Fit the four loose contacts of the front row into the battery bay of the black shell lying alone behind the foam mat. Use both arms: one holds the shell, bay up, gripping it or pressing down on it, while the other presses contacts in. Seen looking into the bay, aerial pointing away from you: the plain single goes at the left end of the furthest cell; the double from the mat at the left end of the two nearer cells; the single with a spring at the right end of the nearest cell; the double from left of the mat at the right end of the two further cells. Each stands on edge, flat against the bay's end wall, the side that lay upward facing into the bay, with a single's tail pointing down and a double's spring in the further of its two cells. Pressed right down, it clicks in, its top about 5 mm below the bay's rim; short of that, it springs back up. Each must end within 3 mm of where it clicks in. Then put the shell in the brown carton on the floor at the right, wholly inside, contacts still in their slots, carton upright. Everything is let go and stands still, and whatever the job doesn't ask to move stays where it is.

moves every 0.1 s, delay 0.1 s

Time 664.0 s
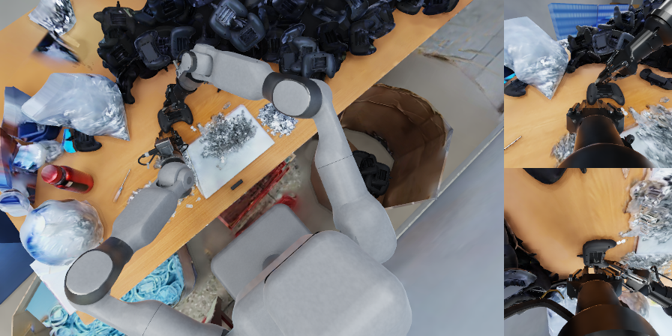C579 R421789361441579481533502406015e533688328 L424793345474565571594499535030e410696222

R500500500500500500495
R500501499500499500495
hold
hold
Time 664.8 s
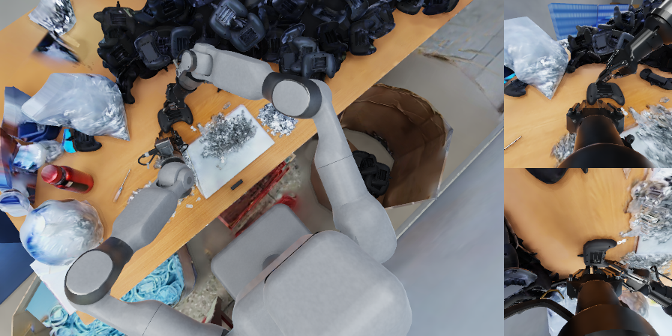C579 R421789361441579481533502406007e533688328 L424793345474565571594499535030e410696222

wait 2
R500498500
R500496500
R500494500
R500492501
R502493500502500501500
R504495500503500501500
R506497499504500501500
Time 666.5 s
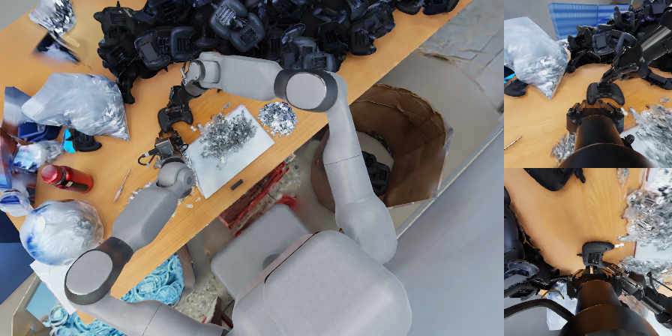C579 R424787360438578489534514407007e541682330 L424793345474565571594499535030e410696222

hold
R500498501
hold
hold
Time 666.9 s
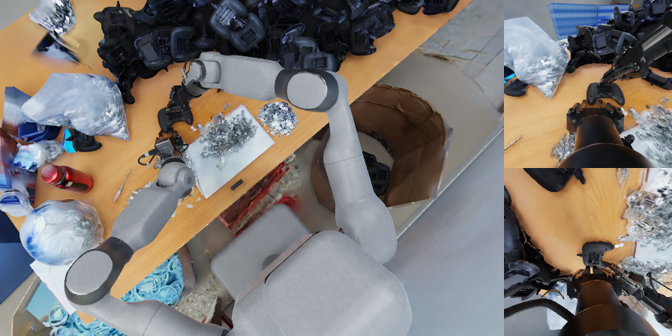C579 R424786360438578490534514407007e541681330 L424793345474565571594499535030e410696222

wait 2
R501502501500501500500
R501503501
R501504500
R500505499
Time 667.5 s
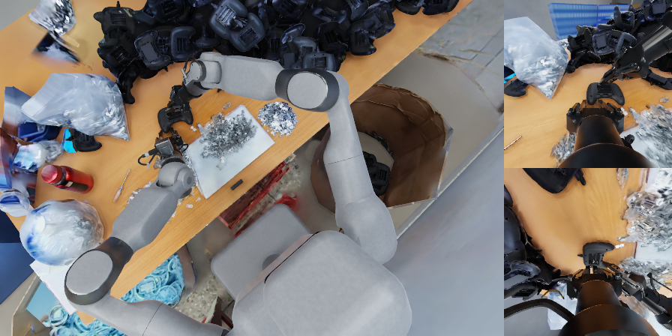C579 R424787361438578490533515407007e541681330 L424793345474565571594499535030e410696222

R499507499
R498507499
R497505500
R496504499
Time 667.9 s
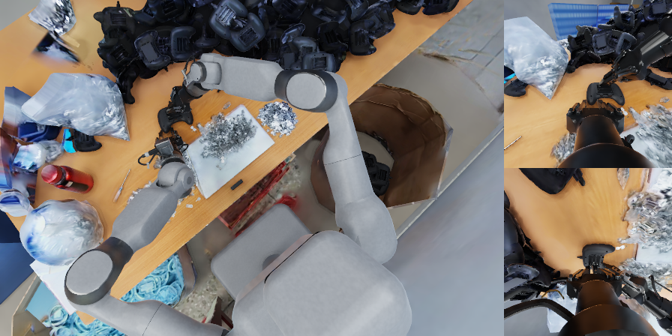C579 R424789361438578491533515407007e541682330 L424793345474565571594499535030e410696222

R496505500
R497505499
R499505500
R500506500
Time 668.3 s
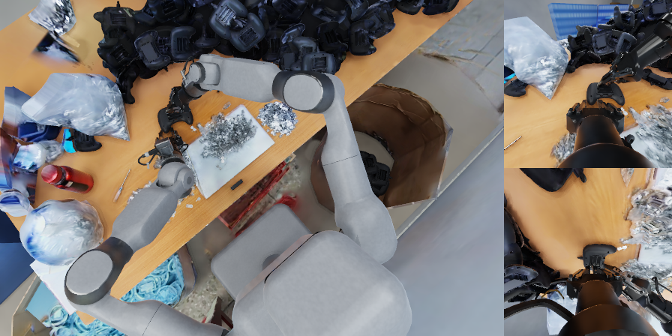C579 R423790361438578491533515407007e540684330 L424793345474565571594499535030e410696222

R501506500
R501507500
R501506501
R501504501
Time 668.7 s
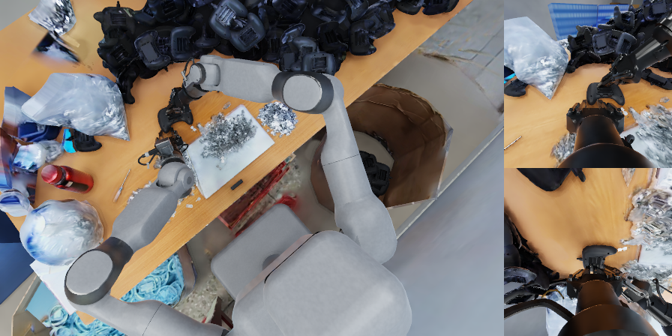C579 R423791361438578490533514407007e539685330 L424793345474565571594499535030e410696222

R501504501
R501504501
R501503501
R501503501
R501503501
R501503501
R501503501
R501502501
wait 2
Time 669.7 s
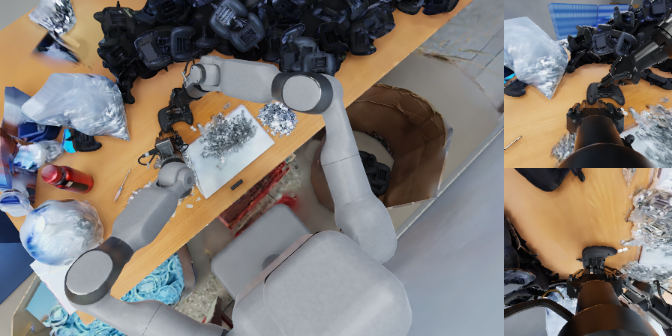C579 R423792361438578490533514407007e539685330 L424793345474565571594499535030e410696222

R501500500500501499505
R501500500500501499505
R501500500
R502499501
R503498501
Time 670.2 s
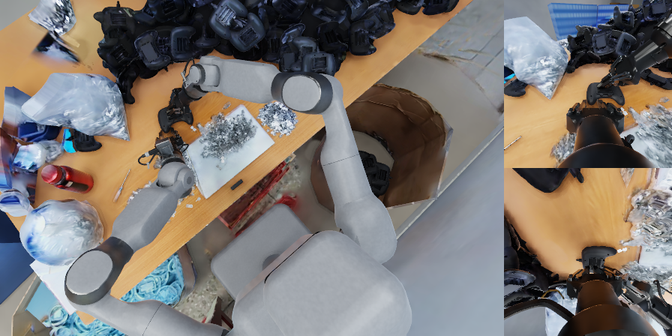C579 R423792361438578490532514406009e539685330 L424793345474565572594499535030e410696222

R505497502
R505494502
R503490502
R501486501
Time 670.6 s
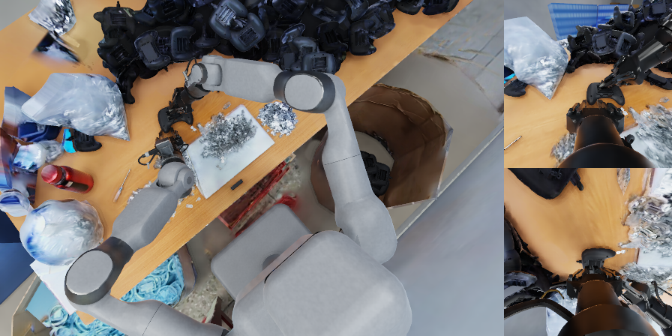C579 R426792362439579491532514406010e540684330 L424793345474565571594499535030e410696222

R501485500
R500490499
R499496497
R499498497
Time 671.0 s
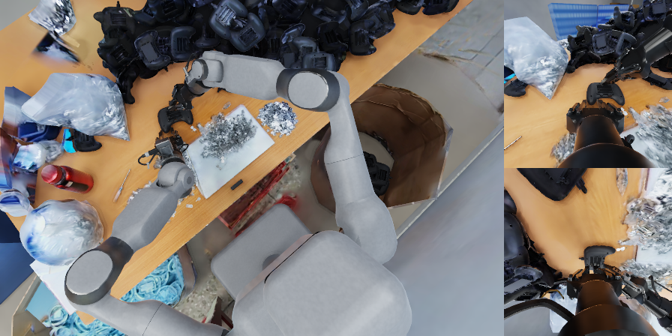C579 R426788363439578491532515406011e542682330 L424793345474565571594499535030e410696222

R499498497
R499498498
R499498498
R499498498
R499498498
R500488497 L500499500500500500523
R500479497 L500498500500500500523
R503471494495509499500 L500498500500500500517
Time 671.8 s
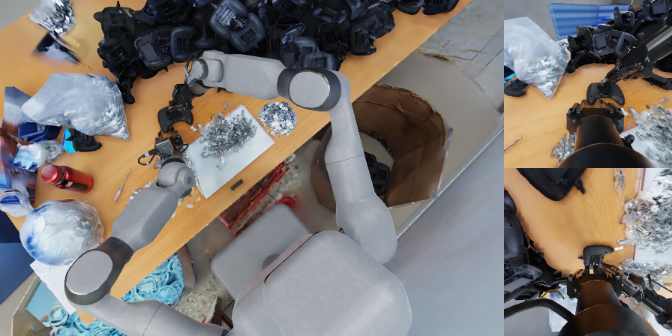C579 R427786362439579491532514406011e543680330 L423793345474565571594499535040e410696222

R507469489490519497500 L500499500499500500505
R507474486486527496500 L503492494
R506482485484532496500 L505484488
R507489485484534497500 L511476476
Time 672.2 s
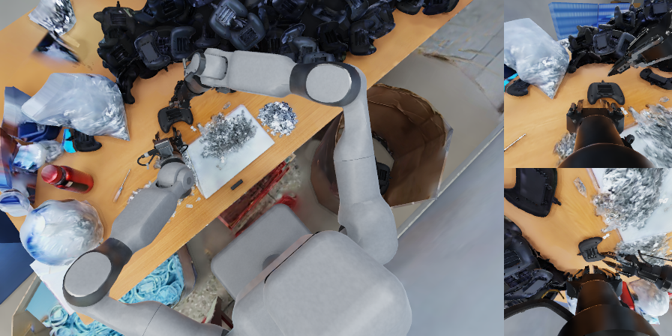C579 R431776360441581499498498400011e551673330 L424791343473565571593500536051e409694220

R506491485484534498500 L516471465
R505492485484534499500 L521472457497506504500
R504493487484534500500 L523475452493511509500
R505494489485534501500 L518483458487518514500
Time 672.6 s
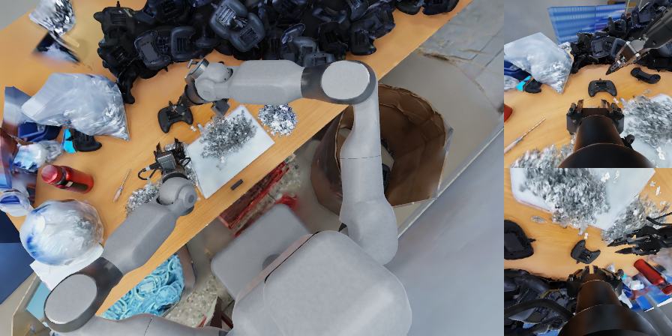C579 R436774356446584509452478415011e557673331 L428781331473566570594503533051e406687212

R505495490486535502500 L515489467484523518500
R505495489486535504500e509512504 L509490475485524519493
R505496489486535505500e509517505 L509494477484524518493
R505500489486536506500 L506495479485525518486
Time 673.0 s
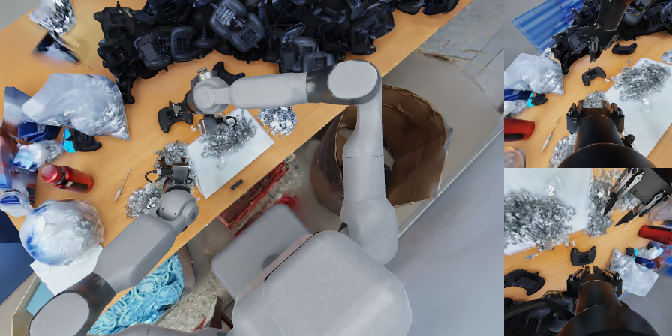C579 R438772352451585520417462459011e560675332 L434777315477574563595530500050e407673205

R504500488487535507500 L506496481485526517486
R505499488487535509500 L505498481485526516486
R506500490488535509500e502524505 L505497483486527516491e533451512
R505502490489534510500e493498499 L503498482486527515495e540448515
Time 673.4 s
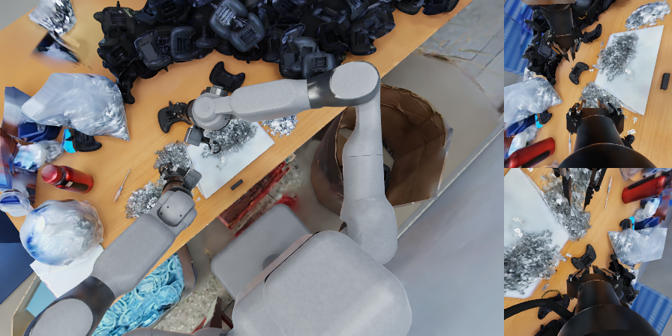C579 R440771348456584532418448523011e560679332 L437776306481583553574548452031e414657206

R504502488488535512500 L500497482486528516500
R506499495491534512500 L500499483486527514500
R511495506492544515500e455418458 L503500484486528513500e534471511
R519497514491553518500e464444466 L501499486487529512500e529476508
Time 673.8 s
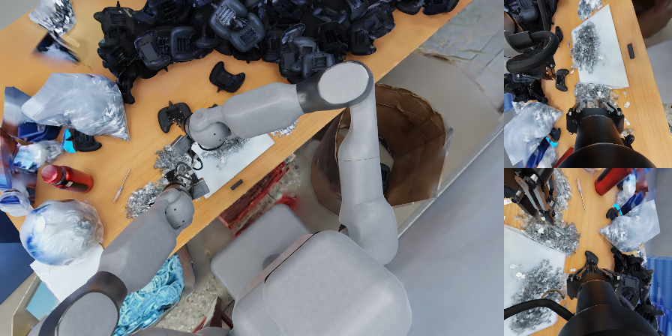C579 R437773339455583532440445558011e553668329 L439776298484589542535545418028e428641210

R523498516490559520500e474473481 L500499486488529511500
R527501515490562522540e480494492 L500500486488529510500
R529505512489563523540e481506498 L501501486488530510500e505496499
R531510507488562524531e483517503 L500501487489531509500e494502495
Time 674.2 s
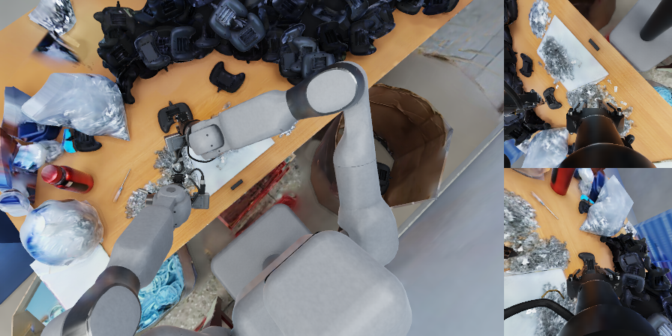C579 R435770341455578544488446583033e546661324 L440776292486594532487530406028e438634213

R531514502488558524512e485529508 L505502488489531505500
R527516498489551524500e488536511 L505503487489531505500
R515516492491539523500 L501503488490531506500e491506498
R505514493493530523500 L501503487490531504500e482512495
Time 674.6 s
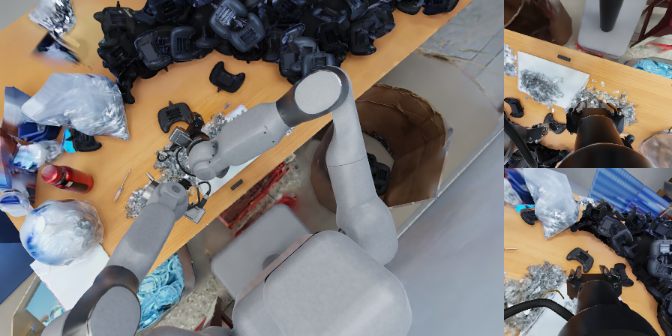C579 R441772345466571561558464573054e541669326 L442777287490597523447515417028e438633213

R502513495495526522500 L506505489491531502500
R503517498496522518500 L505506489491532502500
R500519500497517516500 L506507488491532501500e483516500
R499518504498510509500 L504508488492530500500e477521498
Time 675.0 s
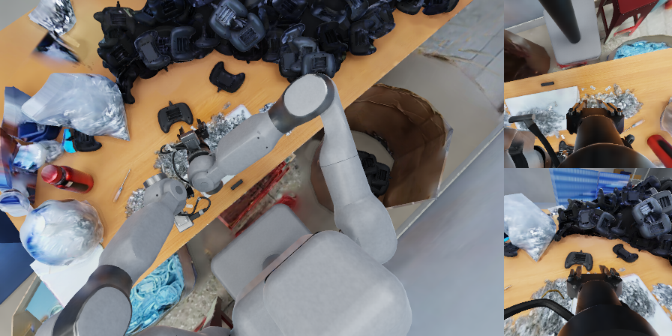C579 R443776346470565570591497541054e536682328 L444779281493599511410499456028e433638212

R498518504499503502500e492505498 L507510489492529498500
R497508503e493496497 L506513490494524498500
R500502501 L505515491495519498500
R498498501 L504517492497511498500
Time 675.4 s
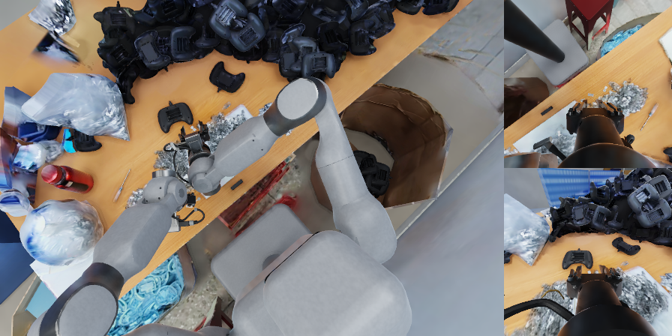C579 R443782348472564571593502536054e534685328 L445784276497600503400497496028e426644213

L504517497499503499500e505501512
L502510498e509495511
L498502498
L498499501
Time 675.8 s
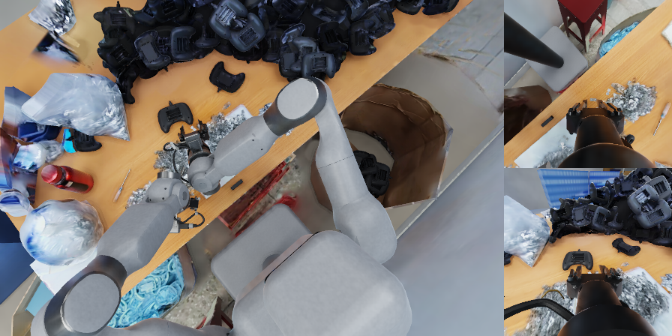C579 R443782348471564571593502536054e534685328 L447789274499600501400499502028e426647216

hold
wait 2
L499503501
L498505502
L498507501
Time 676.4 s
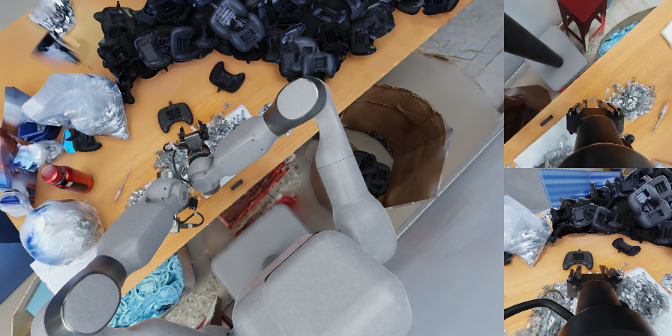C579 R443782348471564571593502536054e534685328 L446789275498600501400498502028e426647216

L499508501500501500500
L500508501e507499510
L500506501e509495509
L497502500
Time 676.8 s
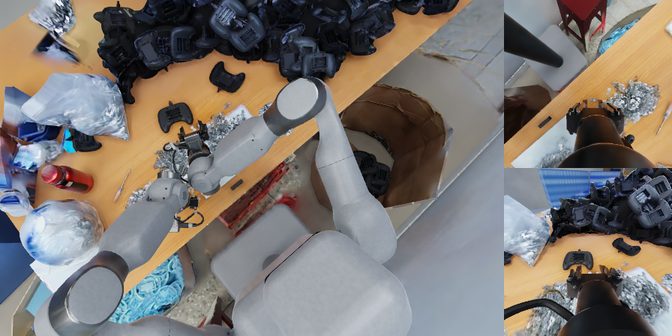C579 R443782348471564571593502536054e534685328 L446792276499600501400499503028e426648218

L498501501
L500502501
L500502501
L500503500
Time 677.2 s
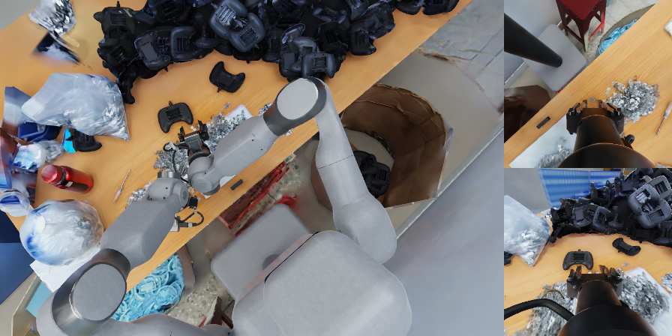C579 R443782348471564571593502536054e534685328 L446792276498600501400498503028e428647220

L500503500
L500503499
L500500500
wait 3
R499506503
R497512507 L500501500
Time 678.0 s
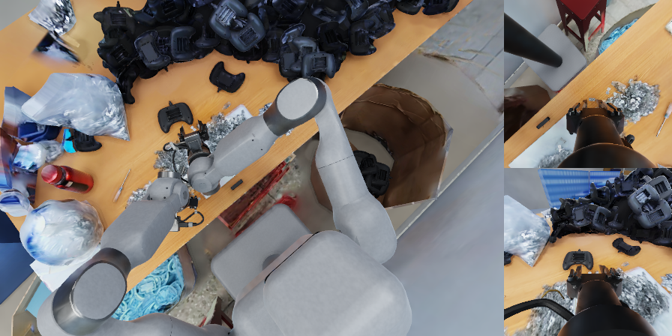C579 R443782348471564571593502536054e534685328 L446793276499600501400499503028e428648220

R496520512500499500500 L500501500500500500495
R495524515 L500501500500500500495
R498519513 L500501500500500500494
R498513510 L500501500500500500494
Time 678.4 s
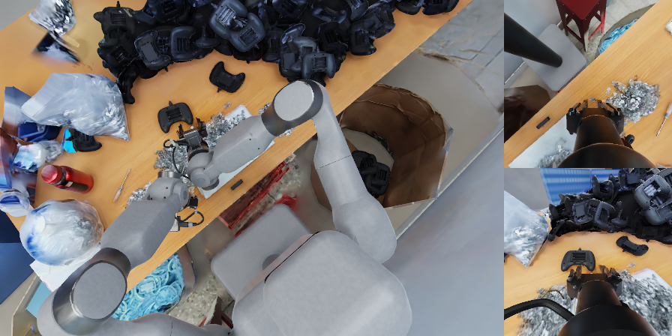C579 R440788352470564571593503537054e533689328 L446793276498600501400498503025e428648220

R498506505500500499495 L500501500500500500494
R501503502500500499495 L500501499500500500494
R501502500500500500494
R501502500500500500494 Le503498502
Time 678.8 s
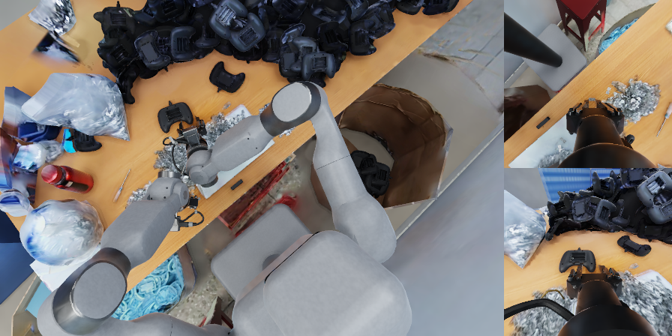C579 R439791355470564571593502537050e532691328 L446793276499600501400499503020e428648220

R502502500500500500494 Le503498502
R502502500500500500494 L499500499500500500507
R501502500500500500494
R501502499500500500494
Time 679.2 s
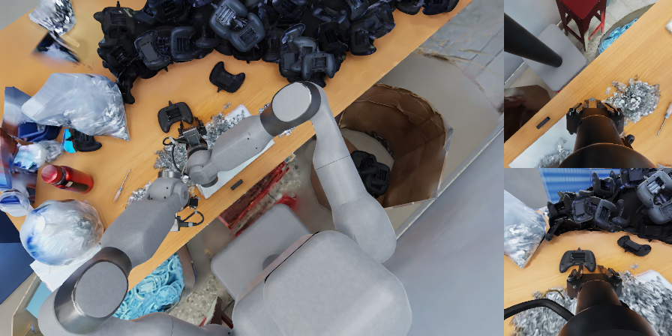C579 R439790355470564571593502537042e532691328 L446793276499600501400499503020e428647220

R502502499500500500494
R502502500500500499494
R502502500500500499494
R502502500500500500494
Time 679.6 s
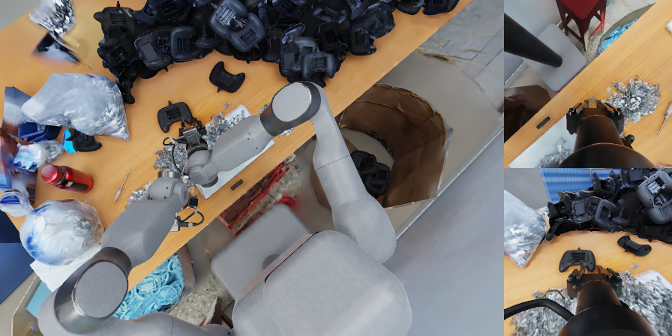C579 R439790355470564571593502537034e532691328 L446793276499600501400499503020e428647220

R501502500500500500494
R501502500500500500495
R502502499500500500495
R502502500500500500507
